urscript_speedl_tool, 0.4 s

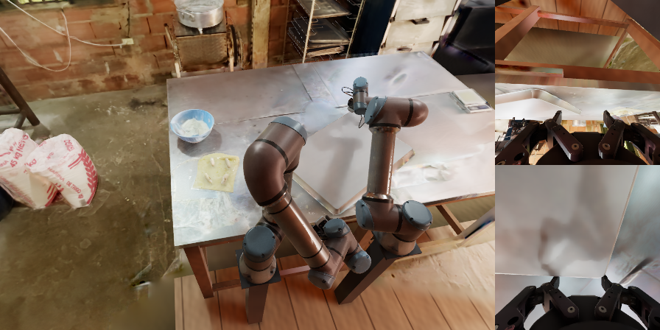R 703 1147 1390, 32 91 28, -66 0 75, 88. L 296 1081 600, -24 53 81, -96 0 -28, 88. Camera 1167, 0 76 64, 100 0 0

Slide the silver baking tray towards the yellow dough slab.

speedl(in_tool([0.038, 0.043, -0.018, -0.04, -0.02, -0.07]), a=5) # right
rq_move(0) # right
speedl(in_tool([0.000, 0.000, 0.000, 0.00, 0.00, 0.00]), a=5) # left
rq_move(0) # left
